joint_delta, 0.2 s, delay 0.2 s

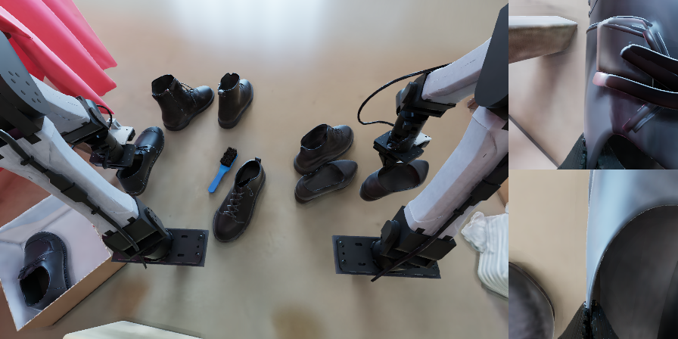R joints -15 116 57 -39 8 41, 260 -345 106, -18 -11 -98, -81 -55 21, 4. L joints 37 107 44 -15 -8 35, 238 451 110, 8 22 -97, 5 -97 -22, 6. Camera -73 9 705, 46 6 -89, 5 -100 -4

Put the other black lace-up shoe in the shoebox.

R448439400535468648496 L588396474409558513494
